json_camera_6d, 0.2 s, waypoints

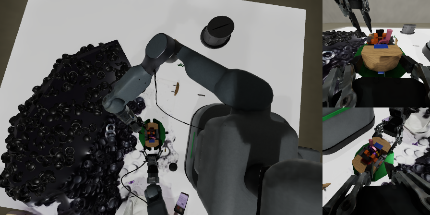R -108 148 964, 42 57 71, -76 64 -7, 33. L -59 219 1002, -5 -93 37, 100 -5 1, 84. Camera 1187, 0 -12 -99
{"right": {"position": [-0.108, 0.148, 0.964], "rotation": [0.499, 0.508, -0.703, -0.761, 0.645, -0.074], "gripper": 0.033}, "left": {"position": [-0.059, 0.219, 1.002], "rotation": [-0.013, -0.373, -0.928, 0.999, -0.050, 0.005], "gripper": 0.084}}

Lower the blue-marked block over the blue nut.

{"right": {"position": [-0.108, 0.148, 0.964], "rotation": [0.498, 0.507, -0.703, -0.761, 0.644, -0.074], "gripper": 0.033}, "left": {"position": [-0.059, 0.219, 1.002], "rotation": [-0.014, -0.373, -0.928, 0.999, -0.050, 0.005], "gripper": 0.097}}
